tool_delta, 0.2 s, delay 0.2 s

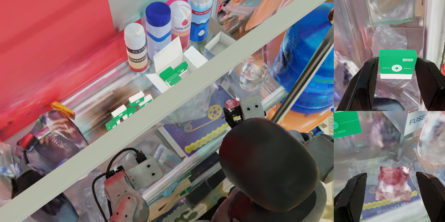R 182 925 405, -29 48 83, 94 0 34, 54. L -102 906 193, -6 97 23, 50 23 -84, 40. Camera 959, 0 92 39, 100 0 0

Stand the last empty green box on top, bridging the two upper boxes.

R500500500500500500501 L519473484521517471495
